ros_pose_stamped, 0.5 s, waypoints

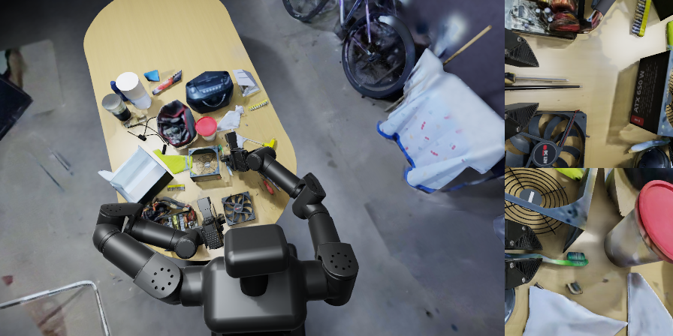R 554 134 24, 38 43 -82, 39 -88 -28, 11. L 231 173 99, 36 11 -93, 29 -96 0, 45. Camera 71 -3 1251, 32 0 -95, -3 -100 -1
right_pose: {position: {x: 0.5545, y: 0.1340, z: 0.0239}, orientation: {x: -0.940, y: -0.158, z: -0.233, w: 0.191}}
right_gripper: {position: 0.0112}
left_pose: {position: {x: 0.2311, y: 0.1729, z: 0.0992}, orientation: {x: -0.971, y: -0.141, z: -0.190, w: 0.027}}
left_gripper: {position: 0.0454}

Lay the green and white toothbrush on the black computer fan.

right_pose: {position: {x: 0.5051, y: 0.0950, z: 0.0758}, orientation: {x: -0.936, y: -0.171, z: -0.233, w: 0.202}}
right_gripper: {position: 0.0049}
left_pose: {position: {x: 0.2312, y: 0.1727, z: 0.0992}, orientation: {x: -0.971, y: -0.141, z: -0.190, w: 0.026}}
left_gripper: {position: 0.0449}
